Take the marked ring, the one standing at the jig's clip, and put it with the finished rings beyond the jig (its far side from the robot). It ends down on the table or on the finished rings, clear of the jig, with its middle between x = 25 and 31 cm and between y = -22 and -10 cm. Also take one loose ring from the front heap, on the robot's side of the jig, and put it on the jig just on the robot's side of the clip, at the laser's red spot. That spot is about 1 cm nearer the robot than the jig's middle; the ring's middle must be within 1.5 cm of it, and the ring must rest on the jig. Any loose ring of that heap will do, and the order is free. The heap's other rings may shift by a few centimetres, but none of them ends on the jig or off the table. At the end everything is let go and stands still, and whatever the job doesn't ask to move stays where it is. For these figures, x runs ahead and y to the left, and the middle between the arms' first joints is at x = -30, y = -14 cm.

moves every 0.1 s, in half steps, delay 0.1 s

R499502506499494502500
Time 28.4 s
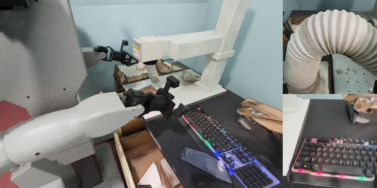C536 R540592359584536541544499410089e395581293 L492588467586534538541497409089e349582395

R497504516501486503500
R496510527500476504494
R495514533499470506493
R496516536497466507490
R496514538497464505494
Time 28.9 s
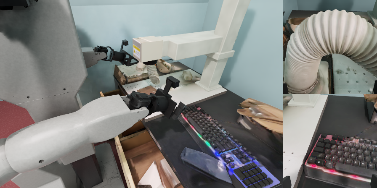C536 R539594364574538555559502419081e401581286 L492588467586534538541497409089e349582395

R497514539497464505492
R497516539497464507495
R497514539497464507492
R497514539495464506494
R498514537496464505491
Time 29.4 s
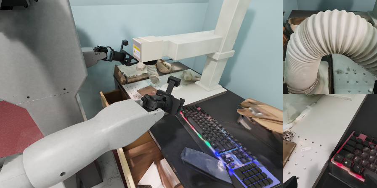C536 R536598373551543575581505442068e418581275 L492588467586534538541497409089e349582395

R498514537496464505494
R501514536495466506492
R500512538495466506495
R500510538496464505491
R503512537496464505494
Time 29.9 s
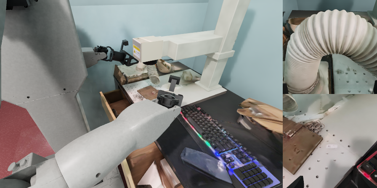C536 R533603384518549585596510474053e440580269 L492588467586534538541497409089e349582395

R505512536496466505492
R505510536494466504495
R502508538494466504491
R504508539495466502494
R505508540495466502492
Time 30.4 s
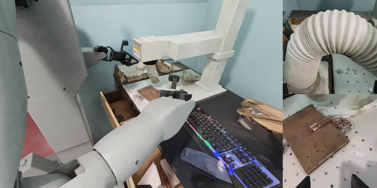C536 R531608393488553584599514505039e460577271 L492588467586534538541497409089e349582395

R502508543494464504495
R503506546494466504493
R504504548493466501495
R499504555493466501494
R494502559495468502500
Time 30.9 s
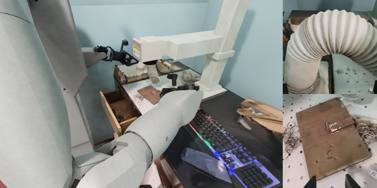C536 R528612401463557574593519532029e477575279 L492588467586534538541497409089e349582395

R498496547499480502500
R499496539500486500500
R494500532497486501500
R489506528495486502500
R493498530499488502500
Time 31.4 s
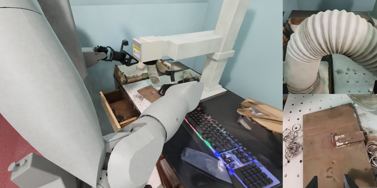C536 R526614410450558564586522547027e486574290 L492588467586534538541497409089e349582395

R496494527500490500500
R498496519500494500500
R495500515498494499500
R492502516497492501500
R492500521499492502500
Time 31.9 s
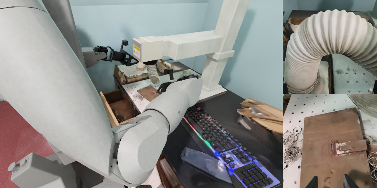C536 R525614413445559560582523552027e489574295 L492588467586534538541497409089e349582395

R494496522500492500500
R496496514
R498496508
R497498505
R498498504
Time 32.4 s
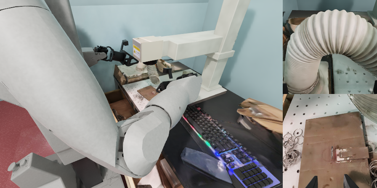C536 R525614416443559557580523556027e491574299 L492588467586534538541497409089e349582395

R498498504
R498498504
hold
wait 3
R491510509500500500495
R483518521500500500495
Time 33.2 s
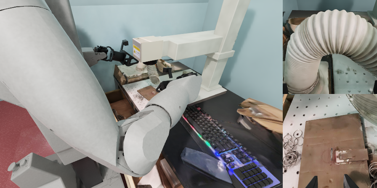C536 R524614416443559557580523556026e491574299 L492588467586534538541497409089e349582395

R476522528500500500495
R475520530
R480516524
R488512512
R491510509
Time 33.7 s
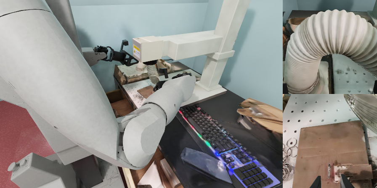C536 R520618423443559557579523556020e489575304 L492588467586534538541497409089e349582395

R492512507
R489514508
R487512509
R490510506
R491510505
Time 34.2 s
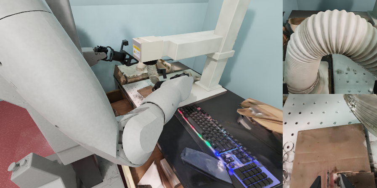C536 R519620425443559557580523556020e488576305 L492588467586534538541497409089e349582395

R491512505
R491512505
R492508503501500503495
R496504500501500503495
R498504499500500500495
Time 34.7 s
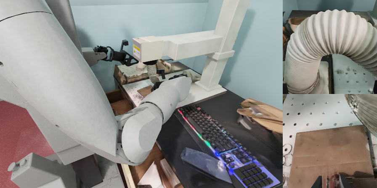C536 R517621426443559557580523556017e488577306 L492588467586534538541497409089e349582395

R496502498500500500495
R498502499500500500495
R498502499500500500495
R498502499500500500495
R498500499500500500495
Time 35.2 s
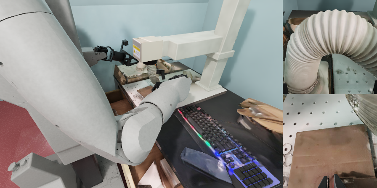C536 R517621426443559557580523556005e488577306 L492588467586534538541497409089e349582395

hold
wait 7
R505486503
R511470505500502500500
R529470500499514502500
R545478493496524503500
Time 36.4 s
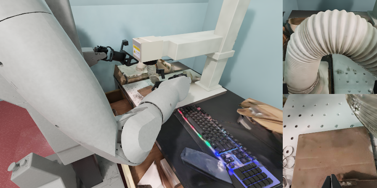C536 R518618427444559558581524554001e487577305 L492588467586534538541497409089e349582395

R559490483494532504500
R553502476493532506500
R548506478495532506500
R546504482497532507500
R545502484496532509500
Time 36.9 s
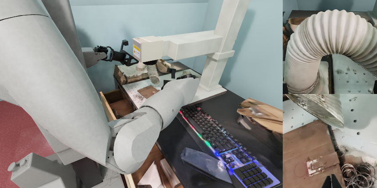C536 R532617423459560569591529529001e485578303 L492588467586534538541497409089e349582395

R548500483497534507500
R544500487498530508500
R533500491500524509500
R524500496499518506500
R517508497498514504500
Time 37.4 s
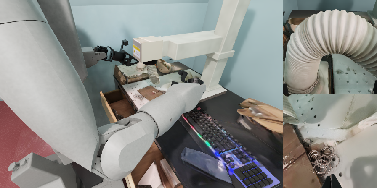C536 R544617418475560576594534504001e480580302 L492588467586534538541497409089e349582395

R512512499501510503500
R510514498501508503500
R509512500501506503500
R504506500
R504504502
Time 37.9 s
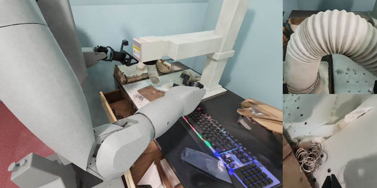C536 R547621417480560578593536496001e478581303 L492588467586534538541497409089e349582395

R501508503
R501512503
R501510503
hold
hold
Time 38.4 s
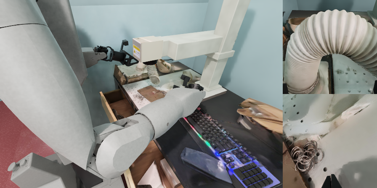C536 R547623417480560578593536496001e477582303 L492588467586534538541497409089e349582395

R501496503
R501496503
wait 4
R500498500500500500519
R500500500500500500519
R500500500500500500514
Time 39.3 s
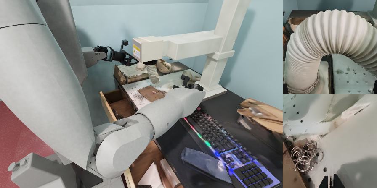C536 R547623417480559578593536496017e477582303 L492588467586534538541497409089e349582395

hold
hold
hold
hold
R494484499498502499511
R486468498498504499511
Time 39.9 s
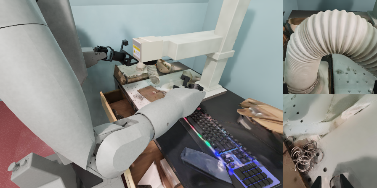C536 R547623417481560578593536495021e476582303 L492588467586534538541497409089e349582395

R457472493498506495508
R433492486495510491500
R415510482494510495500
R411514482494510495500
R417508483494512493500
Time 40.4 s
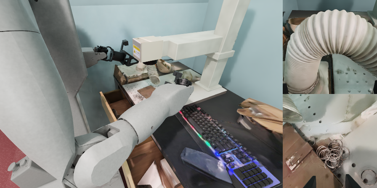C536 R536618416491563577594530487030e465585298 L492588467586534538541497409089e349582395

R418500486496512494500
R440502492497508496500
R441504490497508496505
R439504484494512493505
R425494487495512491500e417500474
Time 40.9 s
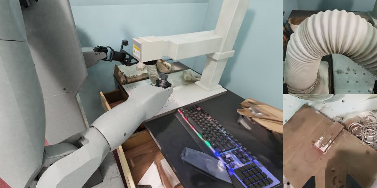C536 R521618412505566575594521475034e445588292 L492588467586534538541497409089e349582395

R434506491496506498500e441498479
R434506491496506498500
R439504484494512493500
R426492487497512492500
R433504493498506499500
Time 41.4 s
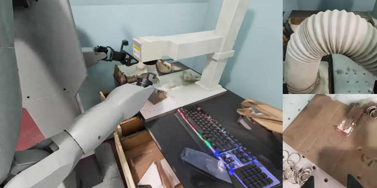C536 R507617410515568571593514466034e430587289 L492588467586534538541497409089e349582395

R443508493498506499500
R456506490495508496500
R458500491496508494500
R456502495499506497500
R462504496498504499500
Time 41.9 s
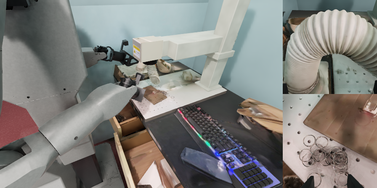C536 R495619408521570569591511461034e416585287 L492588467586534538541497409089e349582395

R478504494
R489506499
R493512501
R496514503498502499500
R496516503e483498512
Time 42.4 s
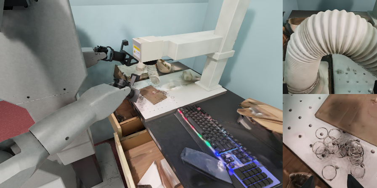C536 R490620408523570568591510459034e410584286 L492588467586534538541497409089e349582395

R494516504
R491512505
R496508500
R498504499
R499502497
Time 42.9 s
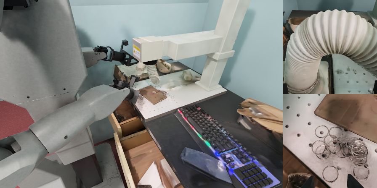C536 R490622409523570567591509459034e408584288 L492588467586534538541497409089e349582395

R499502497
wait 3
R502508505
R506514510
R508516511
R505506509
R505502509
R506508507
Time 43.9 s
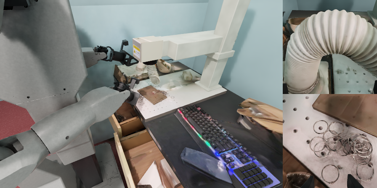C536 R490626409523571567590510459034e408584289 L492588467586534538541497409089e349582395

R505510504e492500512
R505506504e490500511
R500504504
R501506503
R502506501
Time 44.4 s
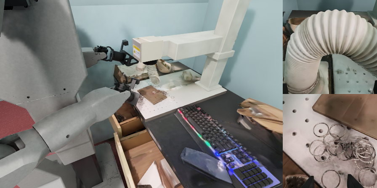C536 R490627411523570568591510459034e408584291 L492588467586534538541497409089e349582395

R503506499
R501506498
R501506498
R503506499
R503504499
R501506498
R498506499
R498506499
R498504499
R498504499
R498506499
R498504499
R500504500
R500506500500502500495
R498506499500502500495
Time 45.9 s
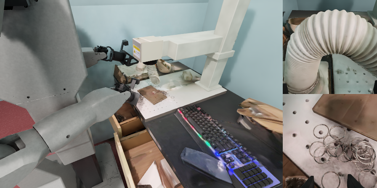C536 R490627411523569568591510459033e408584291 L492588467586534538541497409089e349582395

R498506499500500500495
R498504499500500500495
R496504498499500502495
R496504498499500502495
R499504497498500499495
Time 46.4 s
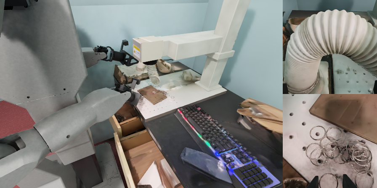C536 R491627411524569568590510458024e408584292 L492588467586534538541497409089e349582395

R499504497498500499495
R502504496498500499495
R502504496498502499495
R504504497498502499495
R504504497498502499495
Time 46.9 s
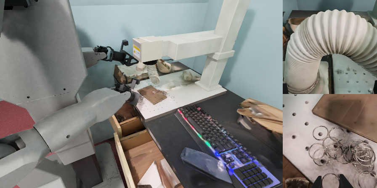C536 R490627411523569569591510459018e408584292 L492588467586534538541497409089e349582395

R502504496498500499495
R504488500498500499508
R507470503
R524456516
R541444530504500495500
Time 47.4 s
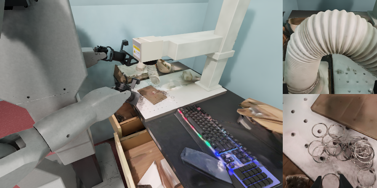C536 R490627410522571566590511458018e408585293 L492588467586534538541497409089e349582395

R565452540510500494500e537518544
R576464545512502493500e541518550
R563478534510502494500
R554480532507500494500
R550478530508500497500
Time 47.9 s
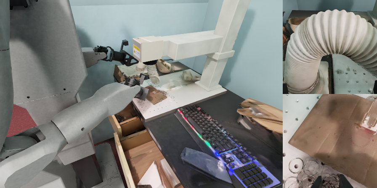C536 R502623417525569568590510458018e416588300 L492588467586534538541497409089e349582395

R549480528508500497500
R544476525507500494500
R528478520507500494500
R521484517506500496500e503502521
R517488515505500498500e501502522
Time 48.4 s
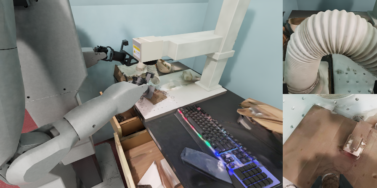C536 R511623421525567569590510458018e422590305 L492588467586534538541497409089e349582395

R517492515
R516488517506498496500
R516484514506498496500
R511488510506500496500
R507492508
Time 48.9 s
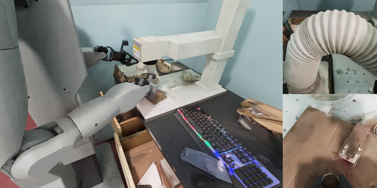C536 R513625422525567570590510458018e423590307 L492588467586534538541497409089e349582395

R504494506
R504492506
R505490504
R505490504
R505490504
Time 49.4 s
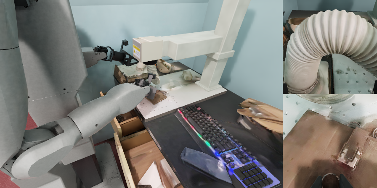C536 R513625423526565571590510458018e423590308 L492588467586534538541497409089e349582395

R505490504
R503490504
R501492503
R502492501
R502494501
hold
hold
R500498500500500500514
R500498500500500500508
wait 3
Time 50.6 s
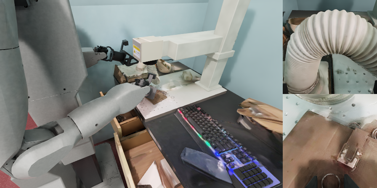C536 R514625423526565571590510458027e422590307 L492588467586534538541497409089e349582395

hold
R499486497
R498472495
R500466471500502496500
R502468448499506493500
R500484425497510492507
R496496423496510494507
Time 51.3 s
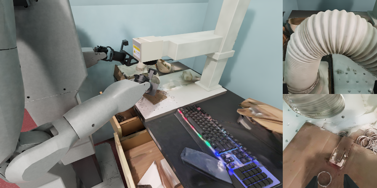C536 R515616418531563571589507455028e421589305 L492588467586534538541497409089e349582395

R495500436498508495505
R498498448498506495506e461488475
R498498457500506496505e466490484
R496498467500504496500
R494498475501504498500
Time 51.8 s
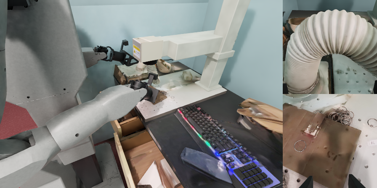C536 R517615402540562567586501448037e412587296 L492588467586534538541497409089e349582395

R495498478
R497500483498502499500
R500502487
R500500487499502497500
R499500484e480494500
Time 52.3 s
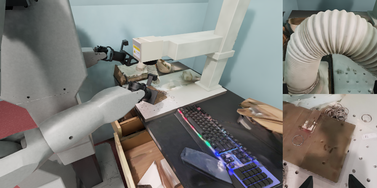C536 R516614400541561567585501447037e409586295 L492588467586534538541497409089e349582395

R499502479499502497500e478494499
R498502486
R495500496
hold
hold
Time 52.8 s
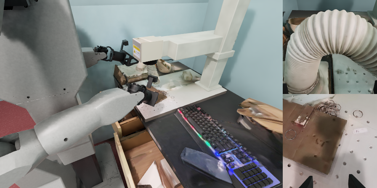C536 R517614396543561566584499446037e407585294 L492588467586534538541497409089e349582395

hold
hold
hold
hold
hold
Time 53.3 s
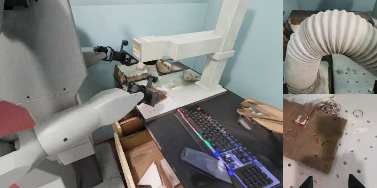C536 R516614396543561566584499446037e407585294 L492588467586534538541497409089e349582395

hold
hold
hold
hold
hold
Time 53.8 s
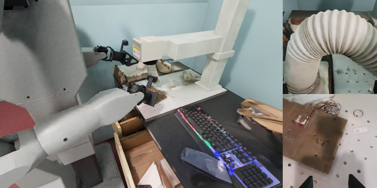C536 R516614396543561566584499446037e407585294 L492588467586534538541497409089e349582395

done
